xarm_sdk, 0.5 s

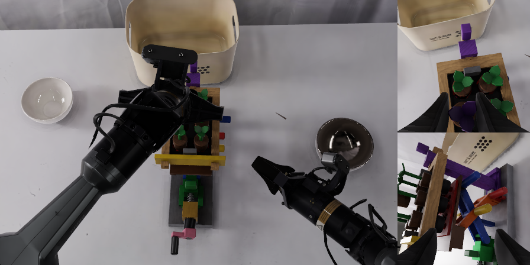R 325 -139 167, 72 64 -27, 8 -47 -88, 53. L 414 18 274, 60 -13 -79, -22 -98 -1, 24. Camera -3 -4 968, 45 -1 -89, -3 -100 0
right.set_servo_cartesian([325.2, -139.4, 166.7, -107.4, -23.1, -41.4])
right.set_gripper_position(455)
left.set_servo_cartesian([413.8, 17.7, 274.3, -179.1, -38.2, -13.2])
left.set_gripper_position(206)

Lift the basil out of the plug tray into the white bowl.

right.set_servo_cartesian([325.3, -139.5, 166.9, -107.4, -23.2, -41.4])
right.set_gripper_position(457)
left.set_servo_cartesian([413.1, 18.0, 277.3, -179.9, -38.0, -13.0])
left.set_gripper_position(180)
